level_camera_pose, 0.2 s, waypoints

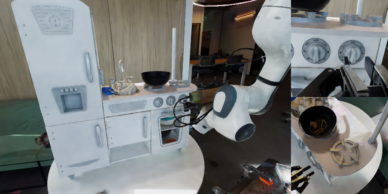R 220 266 706, -23 5 97, 97 -7 23, 33. Camera 453, -1 31 95, 100 3 0
R555567427477505597597493523033

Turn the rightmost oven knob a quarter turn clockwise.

R554567431478505597597491523033
